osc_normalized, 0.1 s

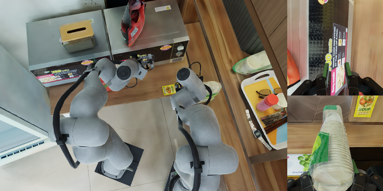R 504 -123 217, 25 -38 -89, 83 56 -1, 64. L 526 285 272, 62 4 -78, -65 -53 -54, 32. Camera -111 11 1589, 32 12 -94, 35 -94 0

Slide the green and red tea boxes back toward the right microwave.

[0.055, 0.071, 0.006, 0.000, 0.000, 0.000, 0.45, -0.060, 0.068, -0.007, -0.015, -0.001, -0.007, 0.25]
